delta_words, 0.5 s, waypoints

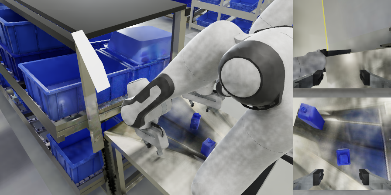R 274 718 841, 0 100 0, -86 0 50, 69. L 28 688 551, 23 90 -36, -49 43 76, 72. Camera 843, 0 61 79, 100 0 0

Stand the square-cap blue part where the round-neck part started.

R left 6 down 7 near 1 ccw 2 open 3 L away 1 tipaway 0 close 1
